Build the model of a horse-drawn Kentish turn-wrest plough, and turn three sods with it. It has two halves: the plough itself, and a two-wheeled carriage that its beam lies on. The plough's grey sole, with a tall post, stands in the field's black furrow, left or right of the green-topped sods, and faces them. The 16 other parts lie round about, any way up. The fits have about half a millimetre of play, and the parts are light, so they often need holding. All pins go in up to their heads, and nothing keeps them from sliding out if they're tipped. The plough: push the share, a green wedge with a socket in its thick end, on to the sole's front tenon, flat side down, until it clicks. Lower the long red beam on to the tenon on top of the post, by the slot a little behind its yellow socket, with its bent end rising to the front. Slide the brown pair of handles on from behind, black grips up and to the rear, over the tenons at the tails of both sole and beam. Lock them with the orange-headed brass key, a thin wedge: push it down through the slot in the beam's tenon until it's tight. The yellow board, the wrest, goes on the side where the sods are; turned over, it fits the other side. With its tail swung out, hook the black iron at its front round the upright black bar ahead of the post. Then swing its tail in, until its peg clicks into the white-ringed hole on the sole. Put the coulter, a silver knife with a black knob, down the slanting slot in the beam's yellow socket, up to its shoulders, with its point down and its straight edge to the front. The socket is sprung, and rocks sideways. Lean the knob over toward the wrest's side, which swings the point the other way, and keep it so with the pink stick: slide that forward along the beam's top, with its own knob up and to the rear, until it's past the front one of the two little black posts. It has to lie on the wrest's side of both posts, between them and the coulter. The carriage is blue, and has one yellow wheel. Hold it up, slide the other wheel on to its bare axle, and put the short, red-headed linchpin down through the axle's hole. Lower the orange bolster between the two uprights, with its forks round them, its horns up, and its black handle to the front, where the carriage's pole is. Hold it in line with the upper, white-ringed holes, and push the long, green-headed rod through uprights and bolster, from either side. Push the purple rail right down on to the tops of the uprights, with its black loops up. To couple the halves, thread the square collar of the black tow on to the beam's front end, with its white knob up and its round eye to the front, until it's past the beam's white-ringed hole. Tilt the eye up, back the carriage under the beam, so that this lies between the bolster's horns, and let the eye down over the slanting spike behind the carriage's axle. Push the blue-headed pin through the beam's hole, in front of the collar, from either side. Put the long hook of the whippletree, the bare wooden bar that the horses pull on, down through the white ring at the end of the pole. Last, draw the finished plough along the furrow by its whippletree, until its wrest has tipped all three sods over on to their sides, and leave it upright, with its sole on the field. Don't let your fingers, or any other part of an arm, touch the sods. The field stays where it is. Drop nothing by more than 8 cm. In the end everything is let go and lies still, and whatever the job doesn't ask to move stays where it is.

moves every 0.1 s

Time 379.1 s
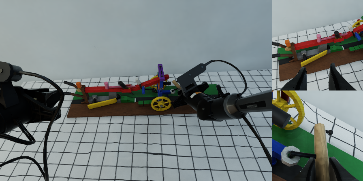C544 R540616377484546588586463535014 L453562320525546585596501471022

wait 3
R509500501
R518500502
R525500502
R530500502499501500490
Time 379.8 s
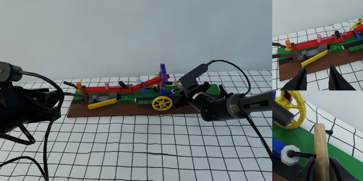C544 R542616377481545587585462538014 L453562320525546585596501471022

R535500502
R539500503498504499490
R540500502498504500490
R540500501498504500490
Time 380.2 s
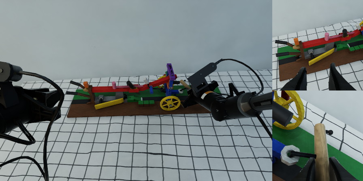C544 R549616378482546587584462538014 L453562320525546585596501471022

R539501501498503500490
R539500501499503500490
R539500500499503500490
R539500500499503500490
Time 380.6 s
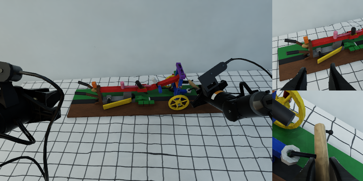C544 R558616378481546587584462539014 L453562320525546585596501471022

R539499500499504500490
R540499500499504500490
R540500500499504499490
R540500500499504500490
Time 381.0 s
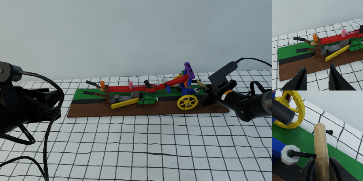C544 R566616378480546587584462539014 L453562320525546585596501471022

R540500500499504500490
R540500499499504500490
R540500499499504499490
R540500499499504499490
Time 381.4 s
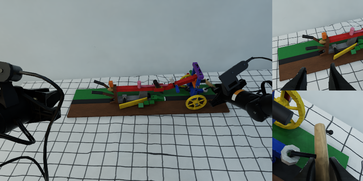C544 R574616378480546587584462539014 L453562320525546585596501471022

R540500499499504500490
R540500499499504500490
R540500500499504500490
R540500501499504499490
